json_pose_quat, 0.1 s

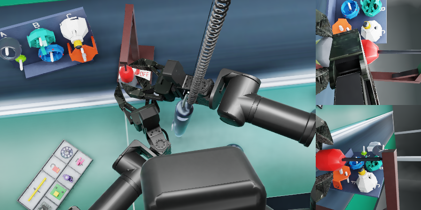R 466 102 227, 44 83 -34, 89 -46 1, 56. L 471 102 166, 94 31 -16, 32 -95 -2, 54. Camera 69 50 1217, 29 -3 -96, -11 -99 0
{"right": {"position": [0.466, 0.102, 0.227], "rotation": [0.296, -0.700, -0.426, -0.491], "gripper": 0.056}, "left": {"position": [0.471, 0.102, 0.166], "rotation": [0.111, -0.753, -0.116, -0.638], "gripper": 0.054}}

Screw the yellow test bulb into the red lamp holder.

{"right": {"position": [0.468, 0.101, 0.228], "rotation": [0.297, -0.699, -0.425, -0.492], "gripper": 0.058}, "left": {"gripper": 0.041}}
